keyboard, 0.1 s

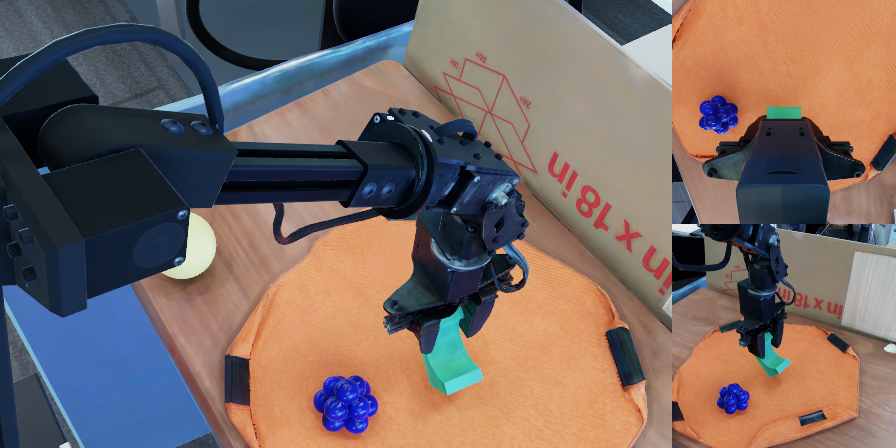R 77 521 330, -3 100 1, 90 2 43, 30. Camera 580, 0 78 63, 100 0 0

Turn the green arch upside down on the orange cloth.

> a1 f2 w1 k5 l2 x12
